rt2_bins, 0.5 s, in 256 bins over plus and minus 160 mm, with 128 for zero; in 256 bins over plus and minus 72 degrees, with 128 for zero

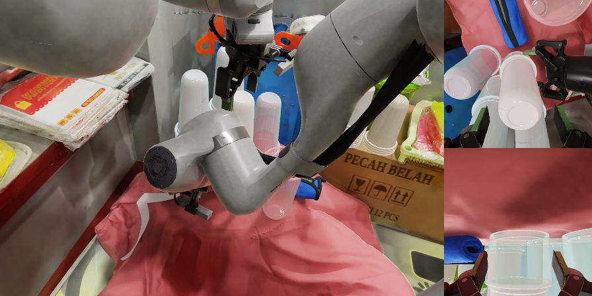R 556 -15 34, 67 -36 -65, 47 88 0, 87. L 571 -30 216, 0 0 -100, -80 60 0, 87. Camera -72 22 668, 73 -2 -68, 0 -100 3

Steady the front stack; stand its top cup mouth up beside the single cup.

0 128 128 128 128 128 128 0 127 128 128 128 128 128 1
